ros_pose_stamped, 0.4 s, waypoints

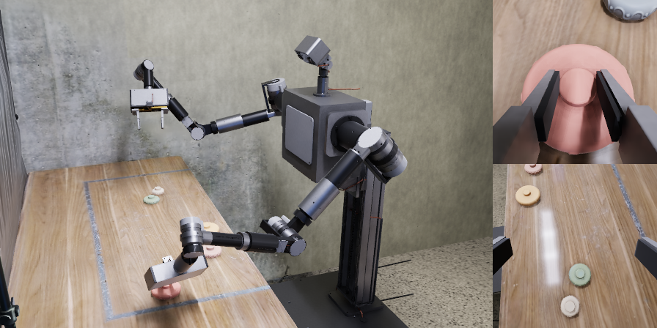R 646 -327 314, 12 70 -71, 99 -17 0, 82. L 737 357 34, 13 -70 -71, -98 -18 0, 24. Base. Head 0 46. Camera 939 1592 849, -32 -88 -34, -94 34 0
right_pose: {position: {x: 0.6463, y: -0.3265, z: 0.3142}, orientation: {x: -0.707, y: -0.594, z: -0.294, w: 0.247}}
right_gripper: {position: 0.0820}
left_pose: {position: {x: 0.7374, y: 0.3570, z: 0.0338}, orientation: {x: 0.709, y: -0.592, z: 0.294, w: 0.246}}
left_gripper: {position: 0.0240}
base: {forward: 0.0000, left: 0.0000, turn_left: 0.000}
head: {pan: 0.000, tilt: 0.799}

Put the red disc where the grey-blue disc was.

right_pose: {position: {x: 0.6461, y: -0.3264, z: 0.3143}, orientation: {x: -0.706, y: -0.594, z: -0.294, w: 0.248}}
left_pose: {position: {x: 0.7375, y: 0.3570, z: 0.0339}, orientation: {x: 0.709, y: -0.592, z: 0.295, w: 0.245}}
left_gripper: {position: 0.0370}
head: {pan: 0.000, tilt: 0.798}
